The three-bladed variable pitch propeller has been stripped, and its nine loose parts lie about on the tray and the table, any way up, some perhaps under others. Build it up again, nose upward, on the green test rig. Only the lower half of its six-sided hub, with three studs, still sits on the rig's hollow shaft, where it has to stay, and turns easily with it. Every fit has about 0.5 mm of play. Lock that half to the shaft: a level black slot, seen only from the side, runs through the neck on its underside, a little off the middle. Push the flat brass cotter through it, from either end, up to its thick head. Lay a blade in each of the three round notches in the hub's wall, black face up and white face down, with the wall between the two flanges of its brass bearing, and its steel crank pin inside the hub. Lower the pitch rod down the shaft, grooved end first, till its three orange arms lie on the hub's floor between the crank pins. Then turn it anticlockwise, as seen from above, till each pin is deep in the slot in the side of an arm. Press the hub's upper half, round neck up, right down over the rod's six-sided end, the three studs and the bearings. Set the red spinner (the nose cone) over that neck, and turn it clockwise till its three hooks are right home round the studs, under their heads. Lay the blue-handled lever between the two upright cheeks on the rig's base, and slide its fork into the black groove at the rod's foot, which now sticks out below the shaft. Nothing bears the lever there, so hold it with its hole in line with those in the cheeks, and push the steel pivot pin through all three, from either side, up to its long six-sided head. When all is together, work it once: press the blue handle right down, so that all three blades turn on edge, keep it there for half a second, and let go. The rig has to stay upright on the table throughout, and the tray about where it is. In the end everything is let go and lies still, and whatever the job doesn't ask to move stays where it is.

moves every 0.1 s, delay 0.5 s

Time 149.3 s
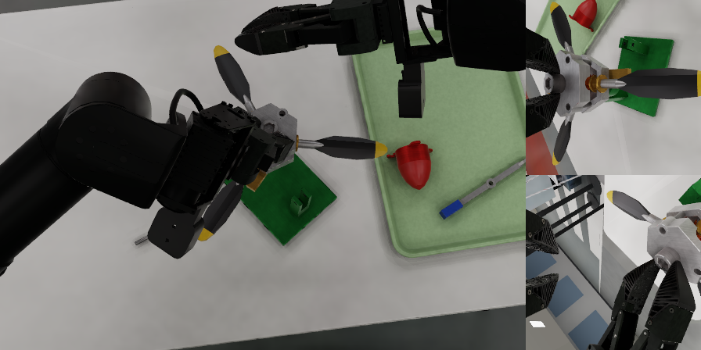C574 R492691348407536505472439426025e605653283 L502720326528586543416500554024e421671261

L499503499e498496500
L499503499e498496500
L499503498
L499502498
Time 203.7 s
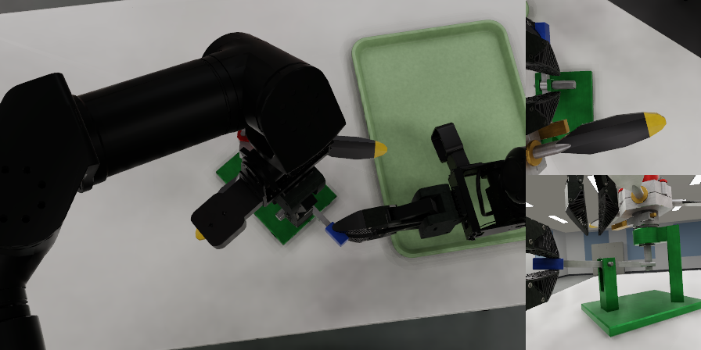C574 R525749299402504481505600493014e607677274 L507735306500600499434501575020e447635278

L487496491499501501500e490491495
L489496494e493491496
L491496496
L493497497
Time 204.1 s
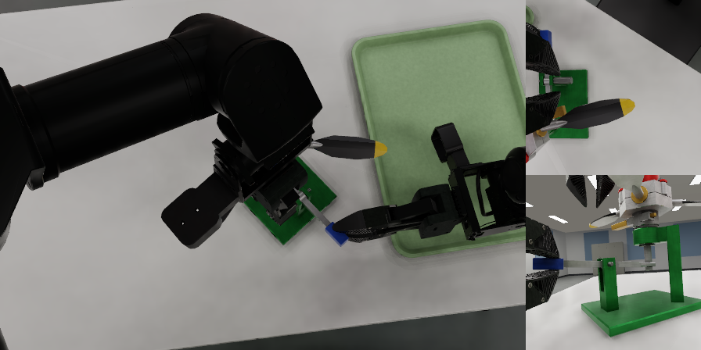C574 R525749299402504481505600493014e607677274 L500724303501600499434501575020e441628276

L494498497
L494498496
L494498497
L495497497
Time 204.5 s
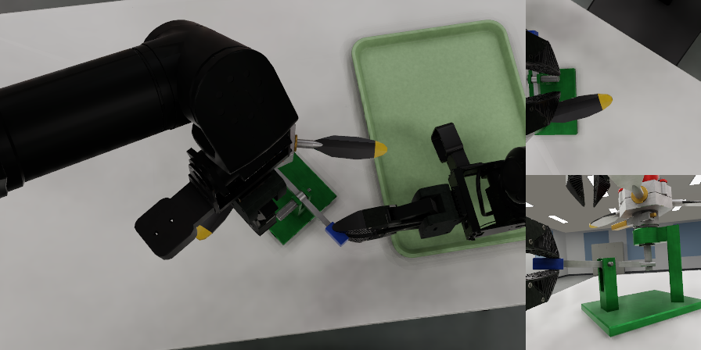C574 R525749299402504481505600493014e607677274 L494722299499600498434501576020e436624273

L497498498
Le500494498
Le502494499
hold
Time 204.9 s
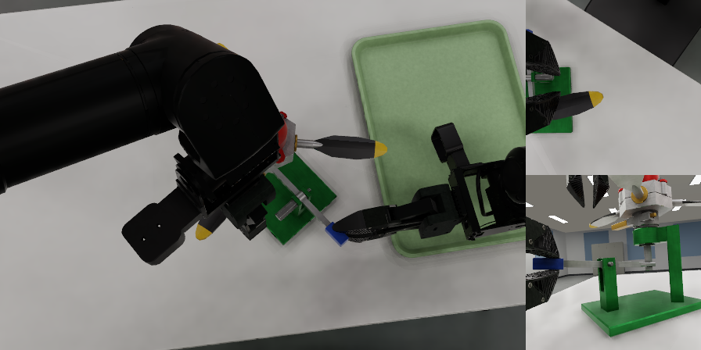C574 R525749299402504481505600493014e607677274 L491722298499600498435501576020e433624272

hold
hold
hold
R501502500500499500514
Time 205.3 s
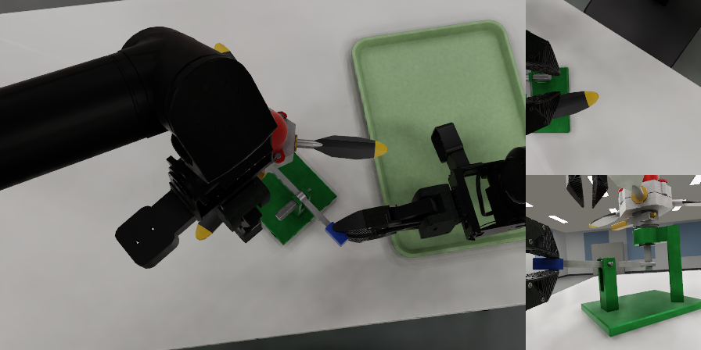C574 R525749299402504481505600493014e607677274 L490721297500600498434501575020e432623271

R501504500499499499505
R500506499
R502508498498500497500
R502509497497500497500
R502509497497500497500
R502509498498499498500
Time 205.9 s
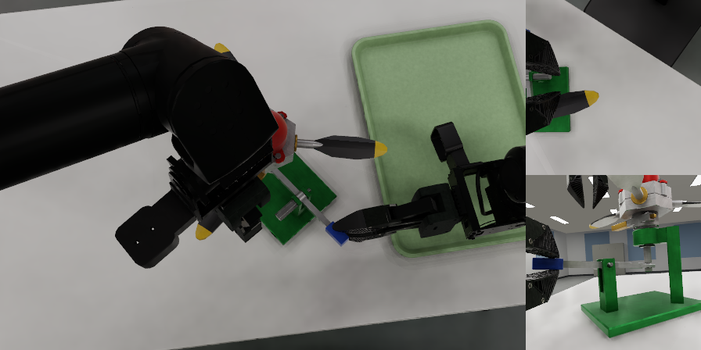C574 R525748299402503480504600493020e606677274 L490721297500600498434501575020e432622271

R502509498498499497500
R502510497498500497500
R502509497498500497500
R502507497
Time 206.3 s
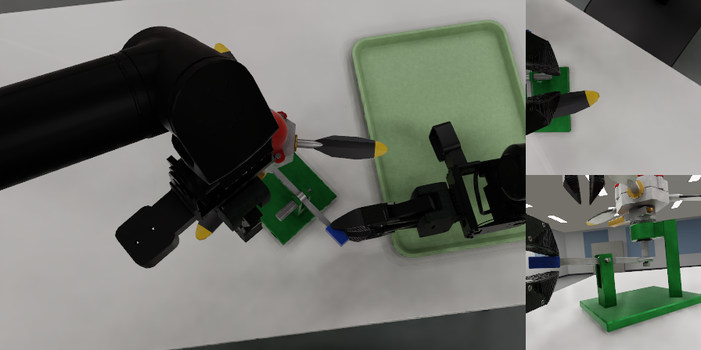C574 R524750300402504481506599490018e604678274 L490721297500600498434501575020e432622271

R503505497
R503504498
R503504498
R502504498
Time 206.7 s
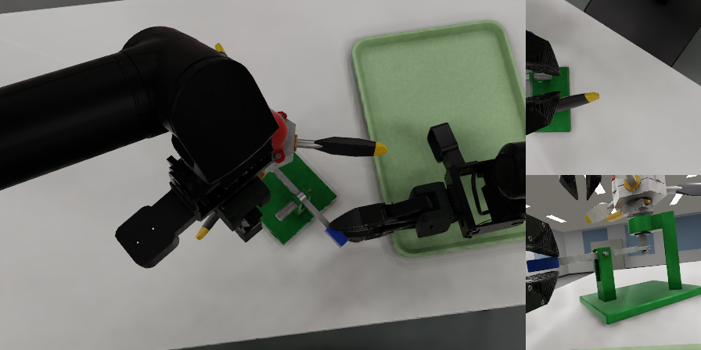C574 R524752300402506481508599488018e603679275 L490721297500600498434501575020e432622271

R502503498
R502503498
R502503498
R502503498
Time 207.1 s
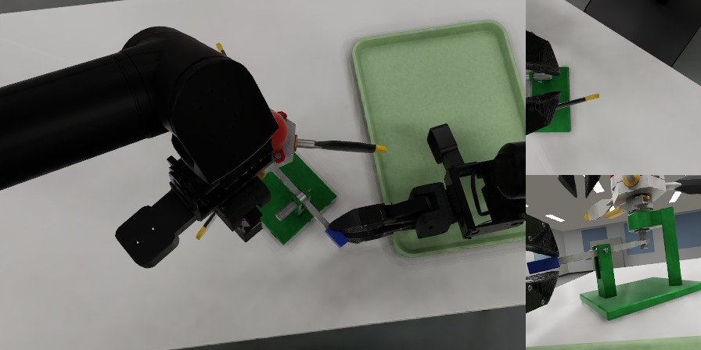C574 R524752300402506480509599488018e602679275 L490721297500600498434501575020e432622271

R501502498
R501502499
R502502499
R501502499
R501502499
R501502498
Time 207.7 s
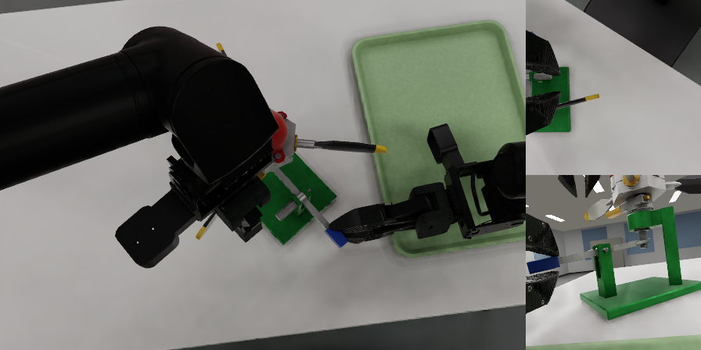C574 R524752300402507480509599488019e602679275 L490721297500600498434501575020e432622271

R501502498
R501502499
R502502499
R501502499
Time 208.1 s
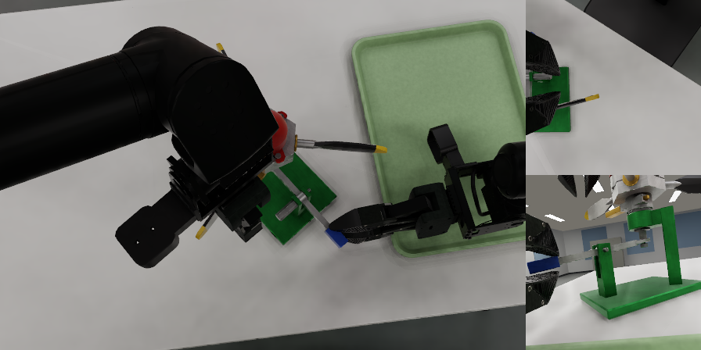C574 R524752300402507480509599488019e602679275 L490721297500600498434501575020e432622271

R501502499500499500532
R501502499500499500532
R500500499500500500524
R498496502500501501510
R499496503
R499498502
R499498502
R499499501
